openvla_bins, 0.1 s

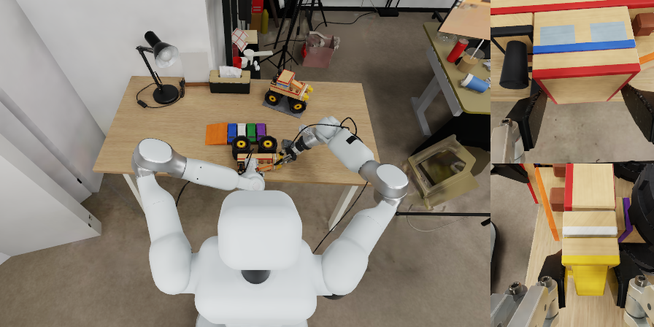R 143 -10 1346, -64 44 63, -3 -83 55, 31. L 29 46 1313, 2 -7 100, 100 -1 -2, 63. Camera 1177, -1 -55 -84

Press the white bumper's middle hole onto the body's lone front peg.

125 129 127 128 126 127 48 128 128 128 128 128 128 134
